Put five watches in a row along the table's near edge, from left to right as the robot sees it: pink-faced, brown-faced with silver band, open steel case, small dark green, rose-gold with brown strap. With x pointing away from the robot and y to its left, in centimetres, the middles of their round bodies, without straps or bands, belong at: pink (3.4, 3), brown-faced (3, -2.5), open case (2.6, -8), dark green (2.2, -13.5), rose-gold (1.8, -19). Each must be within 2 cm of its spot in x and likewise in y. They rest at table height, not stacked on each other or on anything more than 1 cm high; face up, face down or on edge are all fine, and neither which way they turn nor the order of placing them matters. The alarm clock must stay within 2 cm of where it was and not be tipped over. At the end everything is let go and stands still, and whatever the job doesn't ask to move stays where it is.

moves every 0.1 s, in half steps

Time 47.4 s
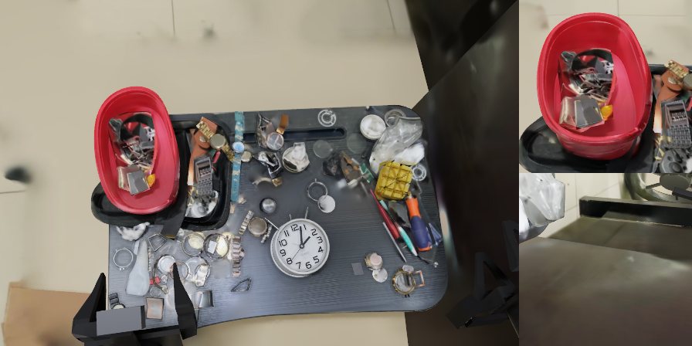C572 R601649275490537592495407537089e587635118 L477648263489537592599499512089e502637107

L502512499489510498460
R501494502 L503522498479520497460
R501494502 L499522498474524500474
R501494502 L493520500476524504494
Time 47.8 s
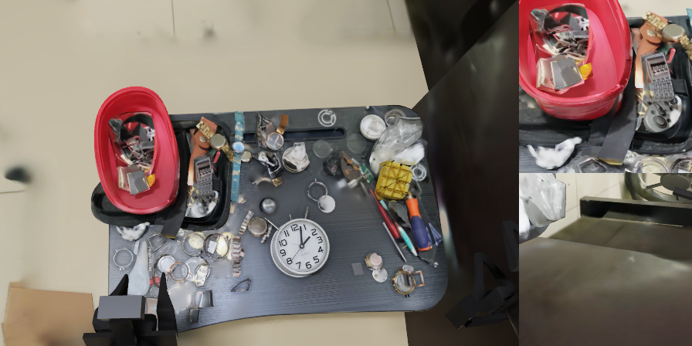C572 R601649275490538592495407537089e587635118 L478653262502552585600498499046e492637109

R500496500 L500520500476526504500
L497524499476526504500
L496524501474524505500
L498524501476524506500
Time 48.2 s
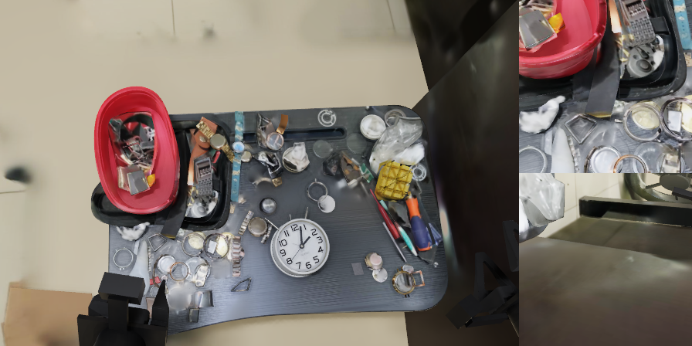C572 R601649275490537592495407537089e587635118 L478659261514567573598498482047e475637114

L501522502477526508500e389482542
L500524500475526509500e329452549
L494526499473528510500e271410570
L495532496468532514500e243378596
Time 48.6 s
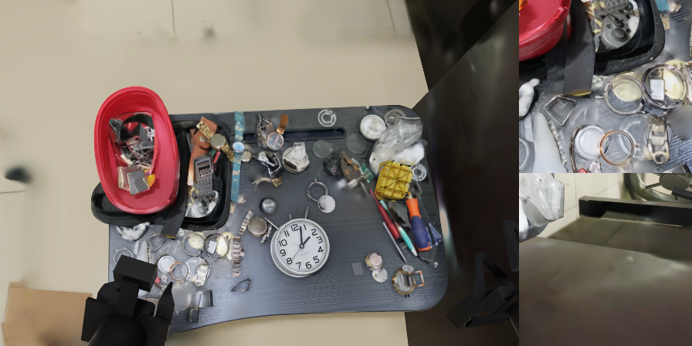C572 R601649275490537592495407537089e587635118 L480662261522575563595497470047e455632120

L492542491463538520500e227350627
L485550488456542524500e221324658
L477556484450546530500e223298687
L465564480446550535500e233276712
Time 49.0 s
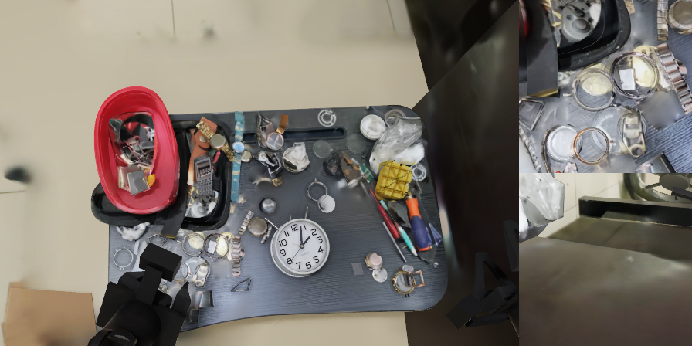C572 R601649275490537592495407537089e587635118 L487664262528580553591496458047e437624130

L449570473444552542500e248256736
L430574469441552548500e267238754
L413578466448556548500e292244734
L399586458452562548500e312248713
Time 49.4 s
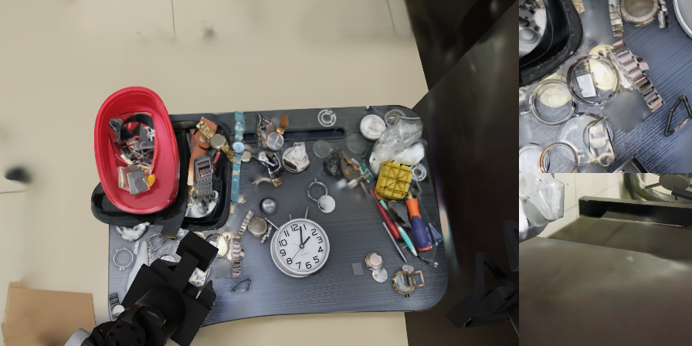C572 R601649275490537592495407537089e587635118 L495666263532584543583497444047e424616145

L383584457457554547500e330260687
L369578456460546545500e346270663
L358570459465538542500e360282641
L353562462469530540500e374296622
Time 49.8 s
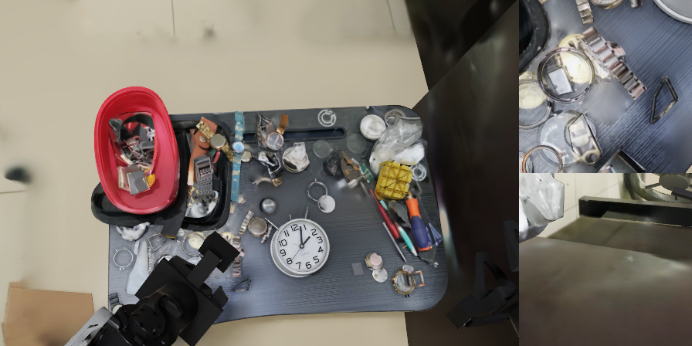C572 R601649275490537592495407537089e587635118 L497670262532588534575498434047e417608156

L353556465471524536500e389312604
L355548468476518532500e403328585
L361538474478512529500e414344570
L372540476483522525500e429358563
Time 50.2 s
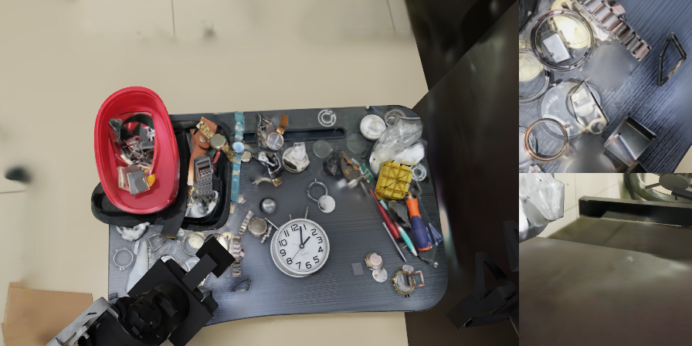C572 R601649275490537592495407537089e587635118 L493674259529592526570499428047e410598164

L385542482489532519500e439376556
L401542483492542517500e452392551
L414542489496550512500e462410548
L426542493499556510500e472428545
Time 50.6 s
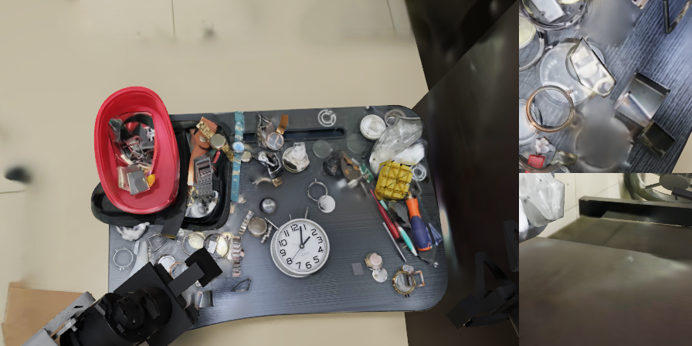C572 R601649275490537592495407537089e587635118 L487679256528594519559499419047e405589170

L440540496500560507500e481444541
L453538497501562504500e491462537
L466534503502560503500e497476535
L478524510504546502500
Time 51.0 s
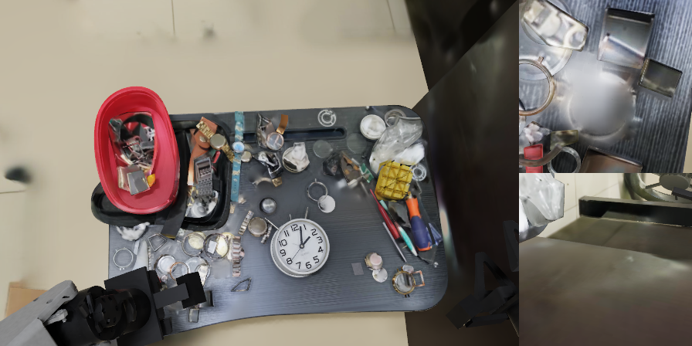C572 R601649275490537592495407537089e587635118 L479687254530595507527499404047e404583175

L494510516504528499500
L510504512504522495500
L508512502501522497500
L502516499501520497500
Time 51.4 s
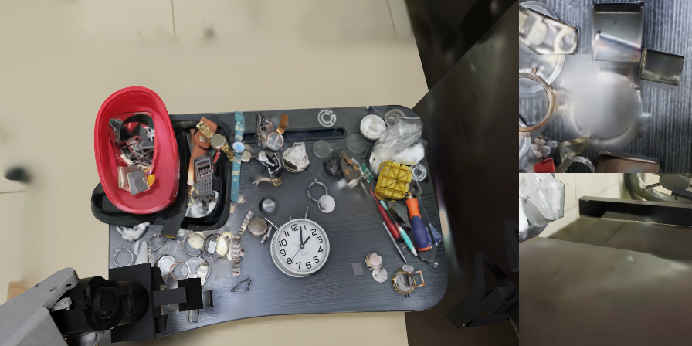C572 R601649275490537592495407537089e587635118 L480689255533594503511500401047e405583178

L501514502501520497500
L504508502501516497500
L503502505502506499500
L502500503
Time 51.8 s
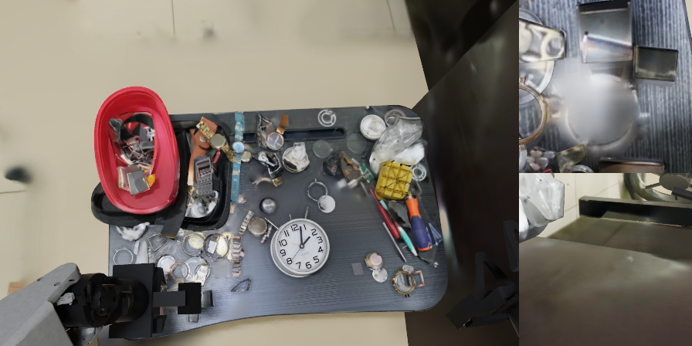C572 R601649275490537592495407537089e587635118 L480691255534594501503500400047e405584180

hold
hold
L527468516
L552438528499498496500
L572418541502498492500
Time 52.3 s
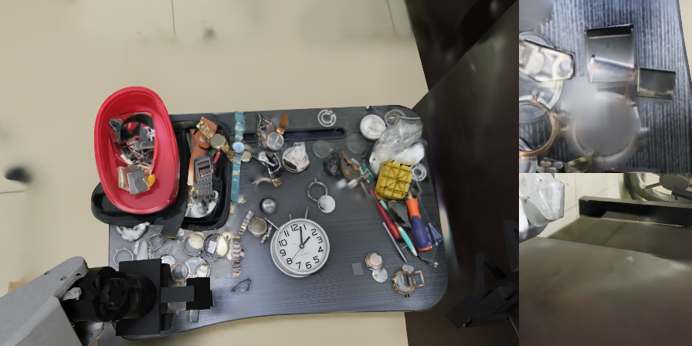C572 R601649275490537592495407537089e587635118 L485684257535594500504499400047e406583182

L575414549505498492500
L568420542501498494500
L567422537501498494500
L568422539501498494500
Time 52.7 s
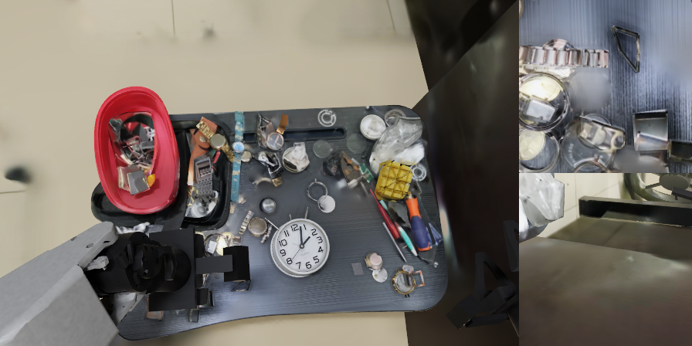C572 R601649275490537592495407537089e587635118 L498669265538593502506500400047e408583188

L570420538501498494500e520512535
L544450524e515512519
L520484506
L503512486
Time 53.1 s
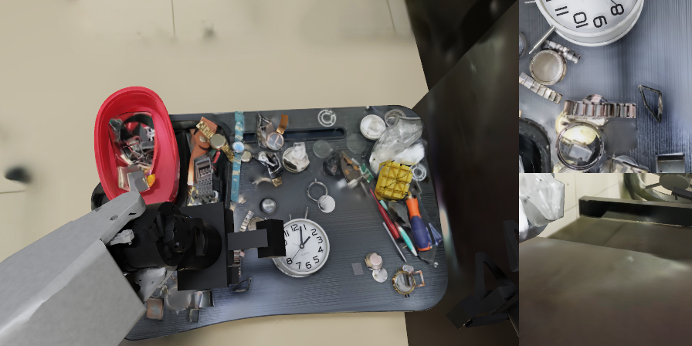C572 R601649275490537592495407537089e587635118 L507659270541591504506501400047e411584193

L495510492
L497502499
hold
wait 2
L506514513500514500496
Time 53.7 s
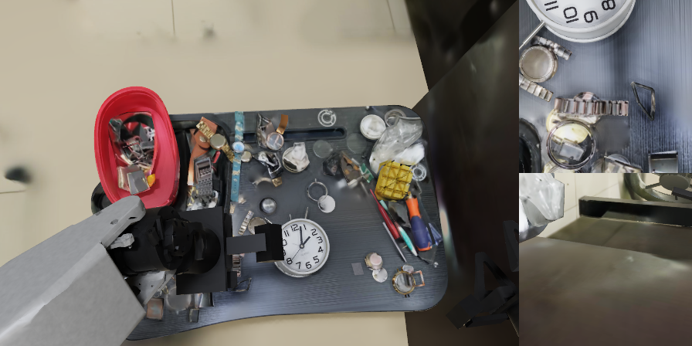C572 R601649275490537592495407537089e587635118 L506660269540592502505500400047e411584193

L512526526500528500500
L520528537501534502500
L531518540503536501500
L531518540503536501500
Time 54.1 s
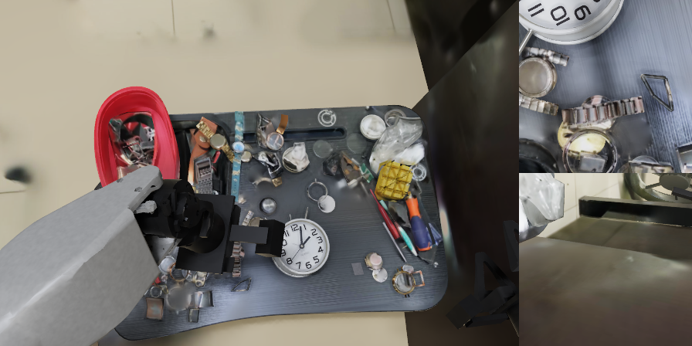C572 R601649275490537592495407537089e587635118 L508667275538592492482499402044e417586202

L527522537503536501500
L524526537503534501500
L526526536501534502500
L526524536501536502500
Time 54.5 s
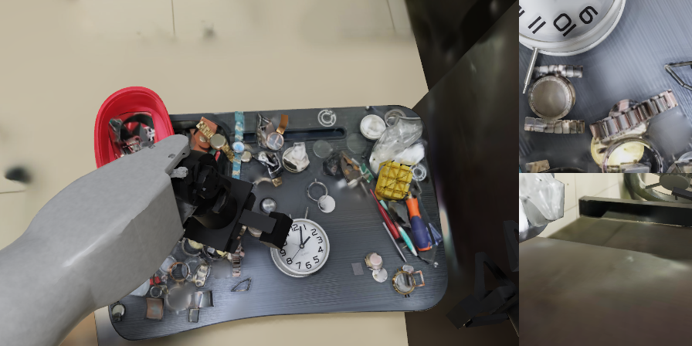C572 R601649275490537592495407537089e587635118 L511673281534593484458499409044e425588212

L528522536502536499500
L528522536502536499500e556520542
L526526536503536501500e559522540
L529528534503534501500
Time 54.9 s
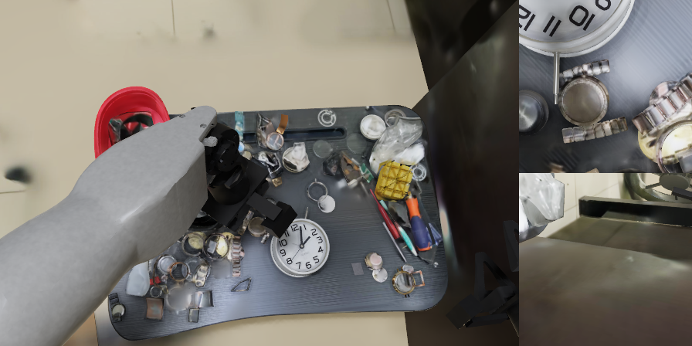C572 R601649275490537592495407537089e587635118 L514678289528593477436500423044e436591220

L529528529500536500500
L527528530500536500500
L527524537503534501500
L521510525503520501500e543516518
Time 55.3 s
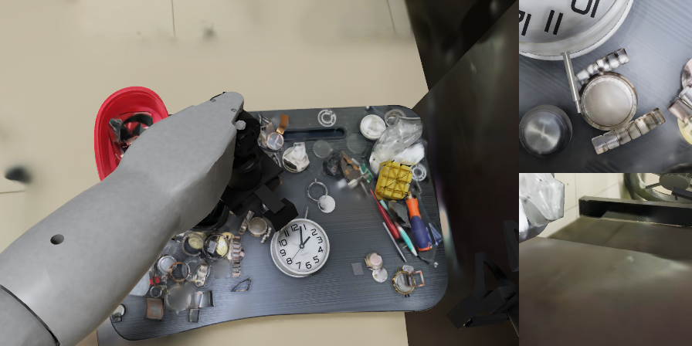C572 R601649275490537592495407537089e587635118 L517684294521594472420499440044e447593227

L522510519502520499500e539518513
L520516516501522497500
L509526513499522503500
L513512506500512500500
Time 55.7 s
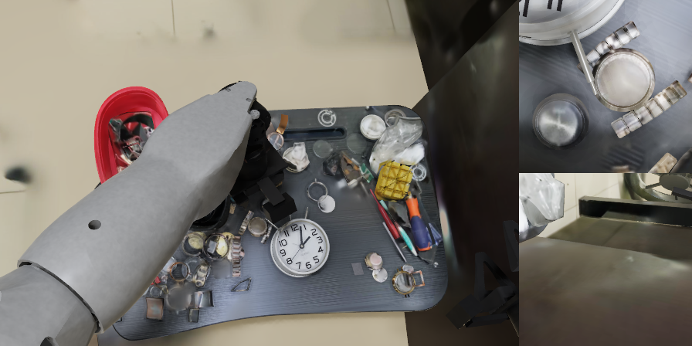C572 R601649275490537592495407537089e587635118 L519687298516594470413499451044e454595230

L518506510502510499500
L513508508500512500500
L509510511500512500500
L510508512502512499500e527512504
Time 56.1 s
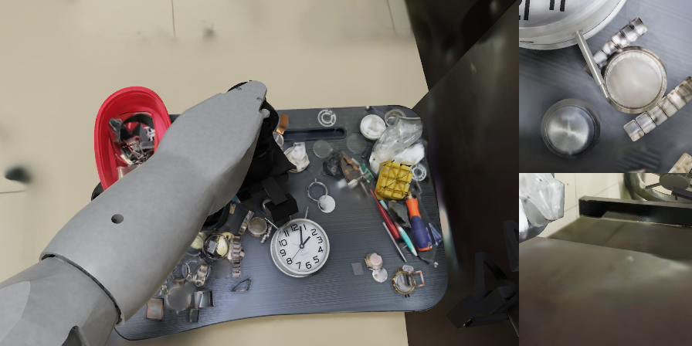C572 R601649275490537592495407537089e587635118 L520689299514594469409499458044e458596232

L513506513502514499500e529512505
L515508509499512498500
L513508501500508500500
L508504497
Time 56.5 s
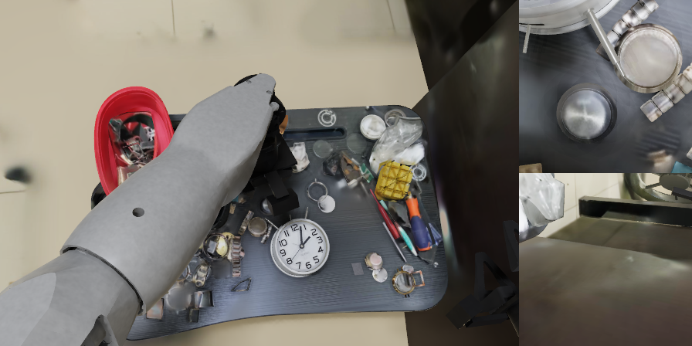C572 R601649275490537592495407537089e587635118 L522689302512594469407500463044e462597233

L507500496
L503500498
hold
L503502498
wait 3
L504504495
L506510494
L506512491
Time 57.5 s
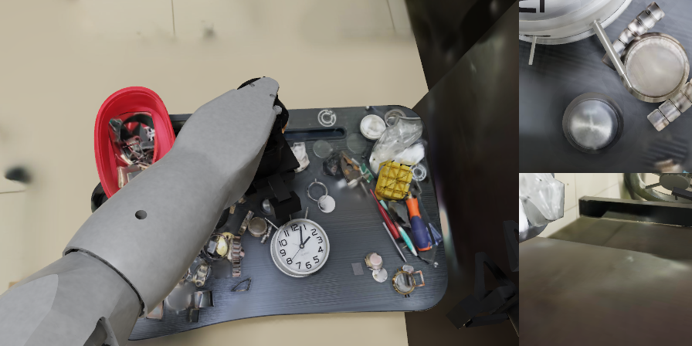C572 R601649275490537592495407537089e587635118 L522690300512594469407500464044e463597232

L507514488
L506512491
L507512493
L509510492
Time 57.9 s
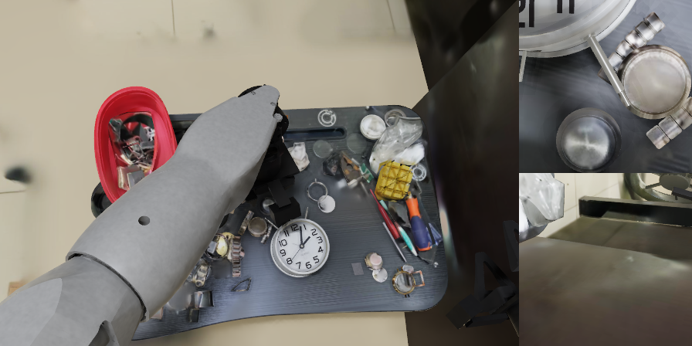C572 R601649275490537592495407537089e587635118 L523693299512594469407500464044e463599232

L511510491
L509512492
L509512492
L509512492
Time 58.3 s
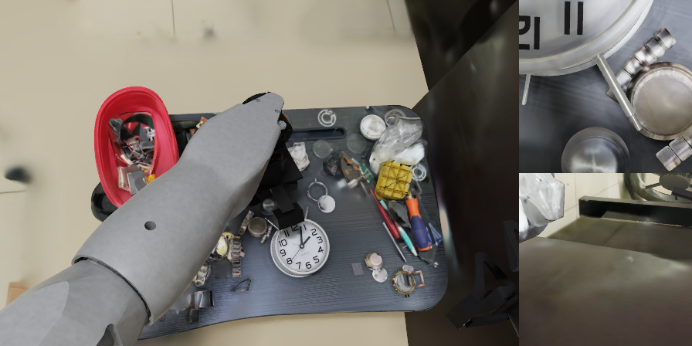C572 R601649275490537592495407537089e587635118 L525695297512594469407500464044e463600231

L507510493
L505512497
L504514499
L503514501
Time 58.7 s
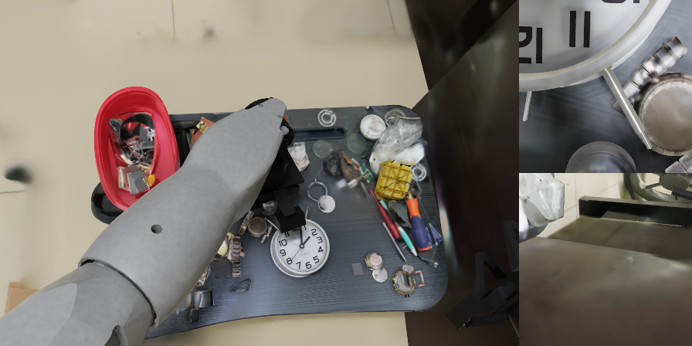C572 R601649275490537592495407537089e587635118 L525697297512594469407500464044e465601231

L500516500
L500514500
L502512499
L502510499
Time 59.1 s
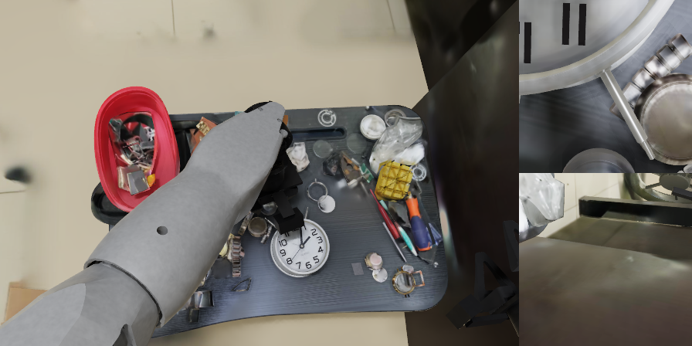C572 R601649275490537592495407537089e587635118 L525700296512594469407500463044e466602231

L502510499
L500510500e511512495
L502512499e513512494
L503514498
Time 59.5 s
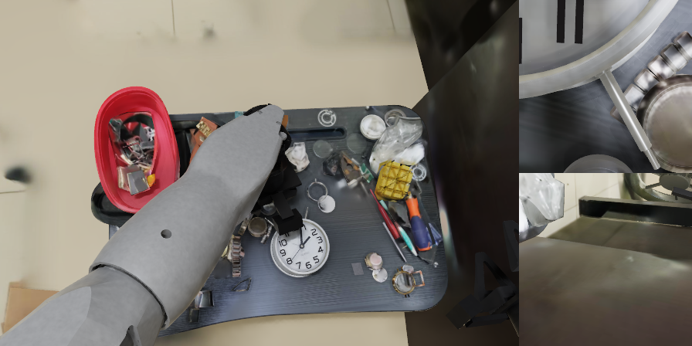C572 R601649275490537592495407537089e587635118 L525702296512594469407500464044e467603230

L503510501
L500500500
L500500500
hold
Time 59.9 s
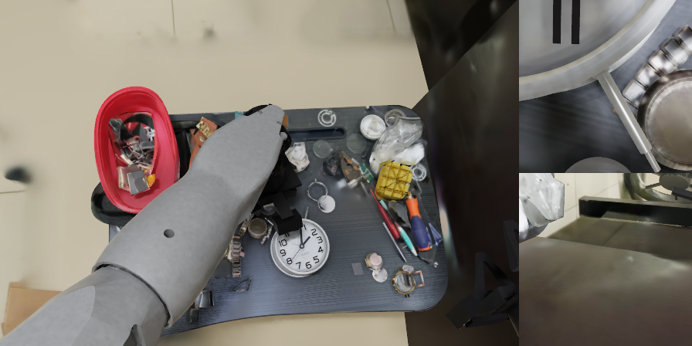C572 R601649275490537592495407537089e587635118 L525702296512594469407500464043e468604230

hold
hold
L500502500500500500460
L500502500500500500460
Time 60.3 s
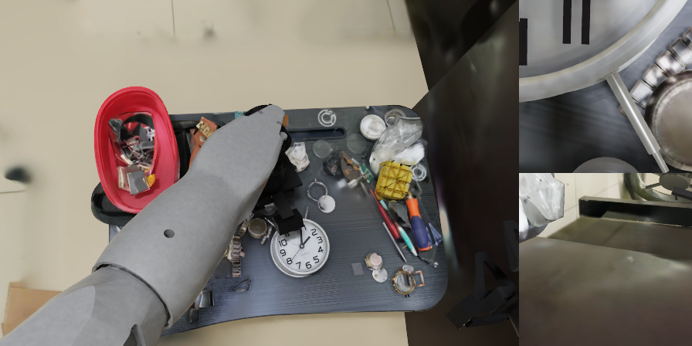C572 R601649275490537592495407537089e587635118 L526702297513594469407501464033e468604230

L499502498498502501468
L497500499498500501468
L497500499500500500468
L499468498
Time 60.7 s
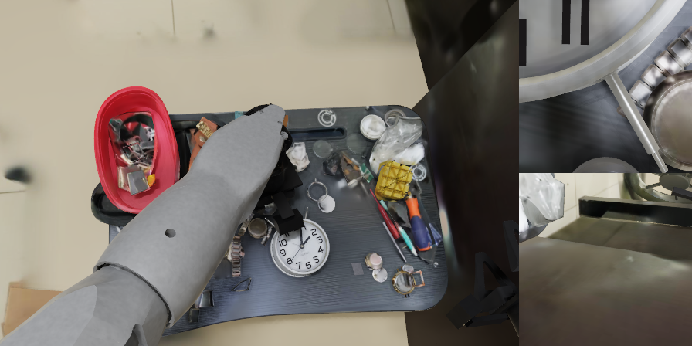C572 R601649275490537592495407537089e587635118 L526702296512594469406500465033e467603230

L504436499
L501416504
L499406517
L499436520
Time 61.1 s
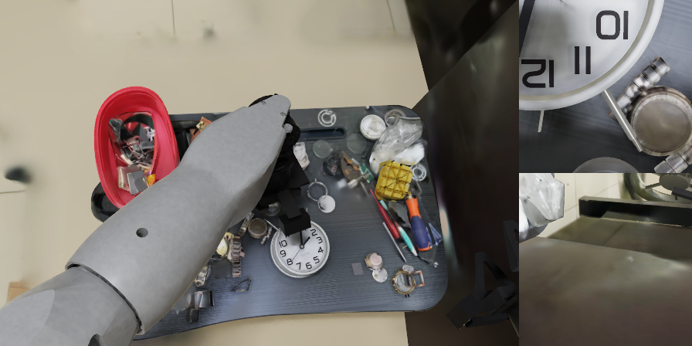C572 R601649275490537592495407537089e587635118 L526689295511594468406500465033e461599230

L500472514
L499494506
hold
hold
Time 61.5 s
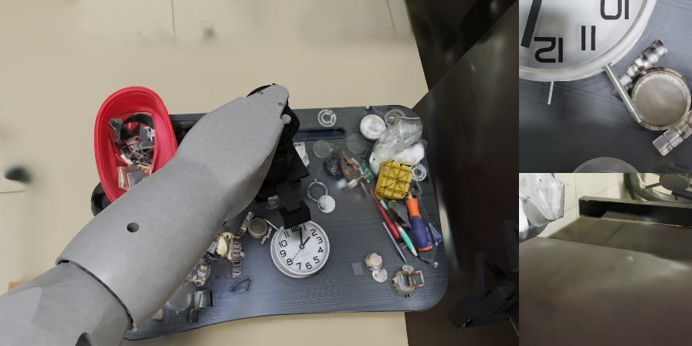C572 R601649275490537592495407537089e587635118 L525687296512594469406500465033e459598231

L503496501
L501496502
L501496502
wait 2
L506486491497482499490
L511472481497466499490
L517474467499462498490
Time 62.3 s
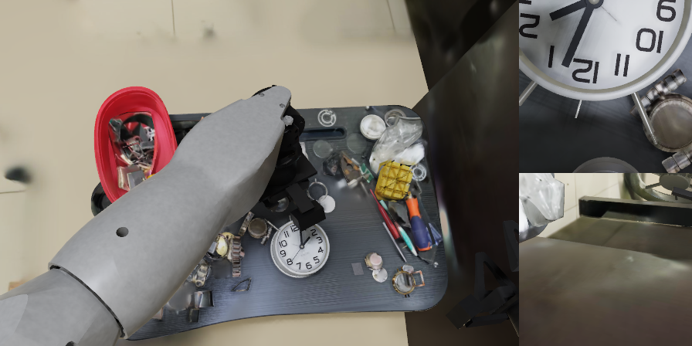C572 R601649275490537592495407537089e587635118 L529683294517594470413500451033e456598229

L513490458497464499490
L517502449496464498490
L523504447496462498490
L524504446496462498490
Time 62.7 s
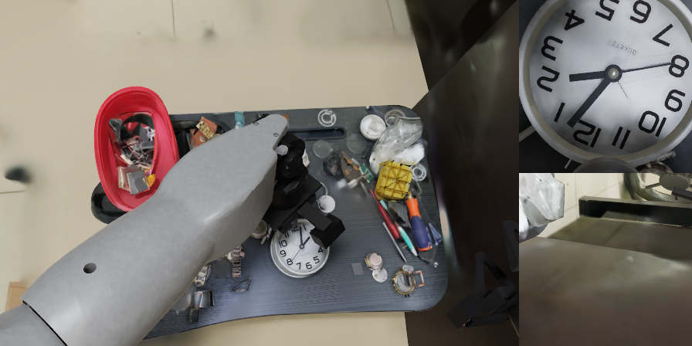C572 R601649275490537592495407537089e587635118 L533682285525593474430499428033e449601222

L523502451499462498490
L522502453499464498490
L521504448498464497490
L521504448498462497490e477534446
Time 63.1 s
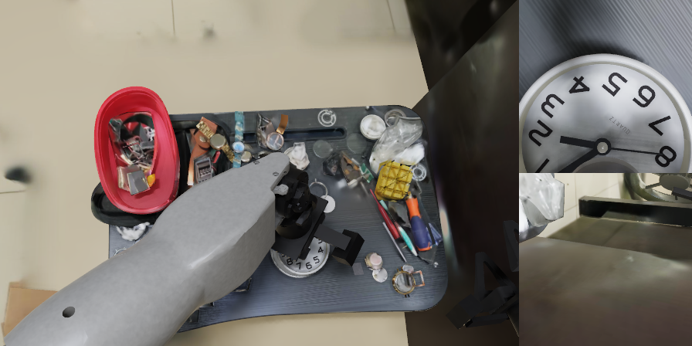C572 R601649275490537592495407537089e587635118 L538681277533593482453500412033e443605214

L523504447499462498490e482536443
L523508444499462498490
L525508443498464497490
L523510444498464497490
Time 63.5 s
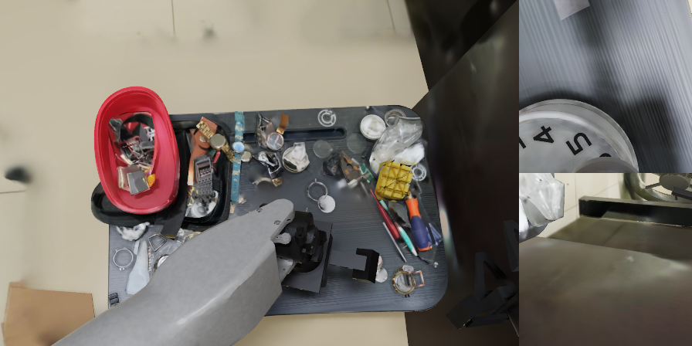C572 R601649275490537592495407537089e587635118 L543682268538592493479501402033e440612203

L521510448498464497490
L524516449498464497490
L524522446498462497490
L521534448496462498490
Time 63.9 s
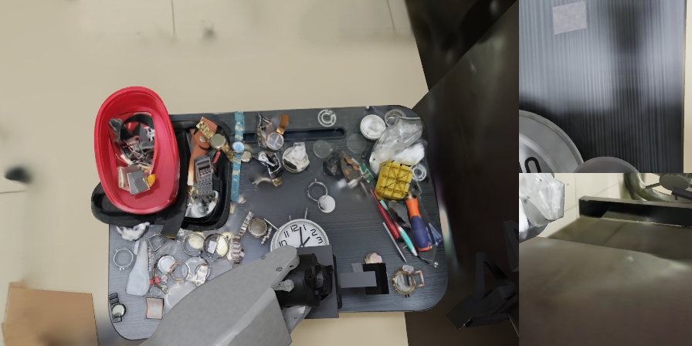C572 R601649275490537592495407537089e587635118 L547684260540592504508501400033e441620191

L520544451496464498490
L516552466498464497490
L515550476498466497490
L511536481498478497490e534538442
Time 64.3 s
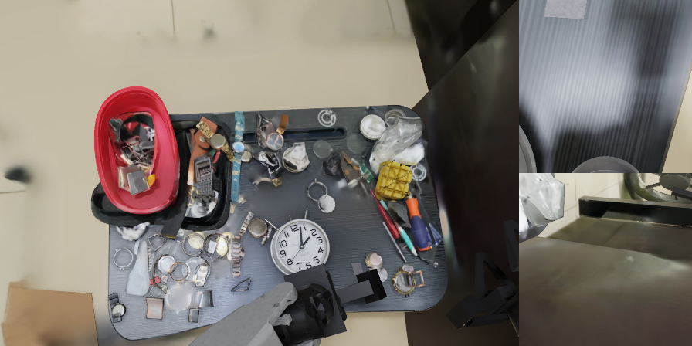C572 R601649275490537592495407537089e587635118 L549692256539591514532501405033e446628178

L509532485496492498490
L503530491
L497524507503498501490
L499518506
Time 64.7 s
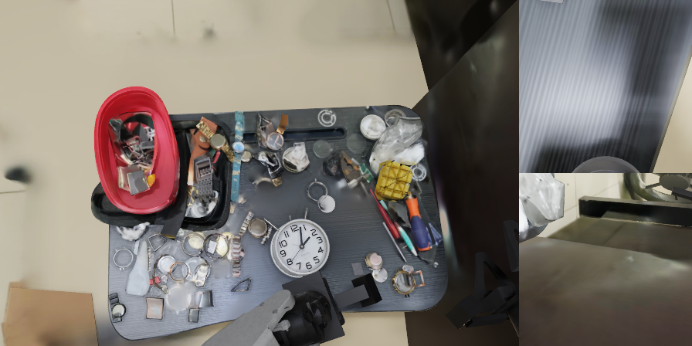C572 R601649275490537592495407537089e587635118 L549698254539591514534499406033e449631174

L502516503
L502518499500498500490
L501516502
L503516501
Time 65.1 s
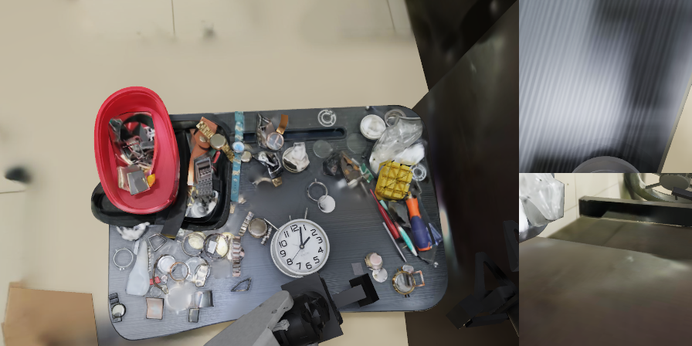C572 R601649275490537592495407537089e587635118 L549701254539591514535499406033e450632173

L502512503
L501506502
hold
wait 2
L501500502503500501514
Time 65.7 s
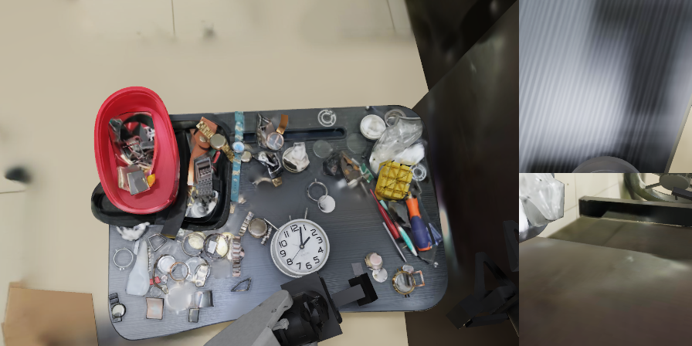C572 R601649275490537592495407537089e587635118 L549702255539591514535499406033e451632173

L500500500503500501510
L500500500500500500509
hold
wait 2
L500470500
